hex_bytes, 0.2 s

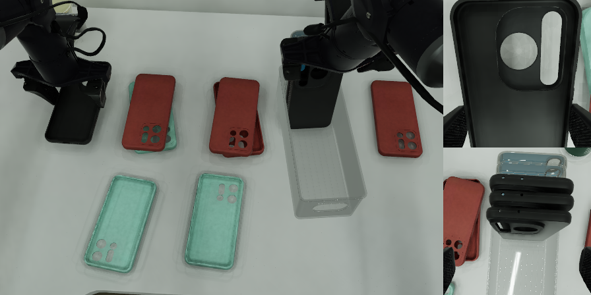R 145 505 427, -7 91 40, 99 2 13, 99. L -243 632 466, 8 100 3, 99 -7 -12, 78. Camera 691, 0 86 50, 100 0 0

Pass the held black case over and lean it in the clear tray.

6F66A27569B47AD61A0026ED96072669281AA7E518
